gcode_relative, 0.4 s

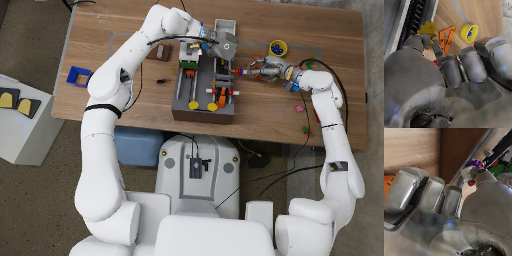R 552 -154 127, -27 87 -42, -75 9 66, 12, tips -56 -150 233, -55 -170 234, -29 -143 139, -8 -144 134, 11 -149 126. L 597 -46 150, 47 -8 -88, 2 -100 10, 4, tips -57 160 216, -58 173 218, -33 153 124, -12 156 120, 8 161 112. Camera 107 43 1037, 20 2 -98, 8 -100 0

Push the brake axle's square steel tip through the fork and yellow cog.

T1 G91 G1 X0.0 Y0.0 Z0.0 A0.0 B0.0 C0.0 S0.0
T2 G91 G1 X-1.9 Y-0.4 Z-5.4 A0.1 B0.1 C-0.3 S0.0
